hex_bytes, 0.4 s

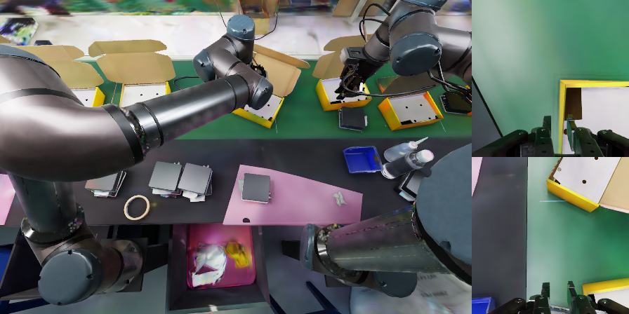R 379 544 471, -7 100 2, -1 -2 100, 22. L 22 646 515, 2 100 1, 42 -2 91, 21. Camera 750, 1 92 38, 100 -1 0

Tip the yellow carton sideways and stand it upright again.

8057F780180D7FC802BE97FB7F38027F87FD801C46
